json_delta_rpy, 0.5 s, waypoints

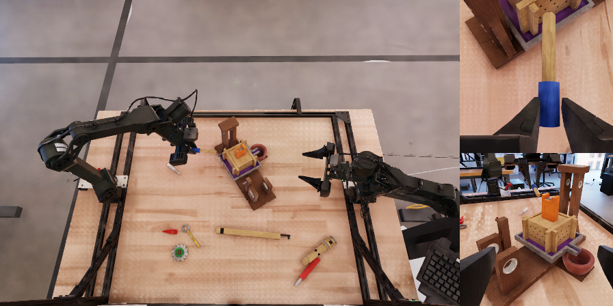R 59 -232 181, 24 95 -20, 97 -24 0, 78. L 142 149 138, -4 -48 -87, -100 8 1, 16. Camera -298 5 1043, 43 1 -90, 1 -100 -1

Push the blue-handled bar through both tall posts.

{"right": {"position": {"x": 0.0, "y": 0.0, "z": -0.3}, "rotation": {"roll": -0.1, "pitch": 0.0, "yaw": 0.0}, "grip": 0.99}, "left": {"position": {"x": -3.1, "y": -13.2, "z": 34.9}, "rotation": {"roll": 0.0, "pitch": -0.6, "yaw": 34.2}, "grip": 0.00}}
